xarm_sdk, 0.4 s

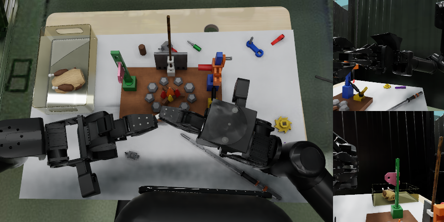R 316 50 195, 30 95 1, 1 0 -100, 5. L 298 85 195, 22 -98 0, 2 0 -100, 22. Camera 137 8 821, 29 6 -96, 1 -100 -6
right.set_servo_cartesian([316.4, 50.5, 195.2, -89.7, -0.8, -17.7])
right.set_gripper_position(43)
left.set_servo_cartesian([297.7, 85.3, 194.8, -89.8, 1.0, -167.4])
left.set_gripper_position(182)

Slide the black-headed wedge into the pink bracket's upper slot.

right.set_servo_cartesian([316.7, 50.3, 195.2, -89.7, -0.8, -17.7])
right.set_gripper_position(0)
left.set_servo_cartesian([297.9, 85.2, 194.5, -89.7, 1.2, -167.1])
left.set_gripper_position(0)
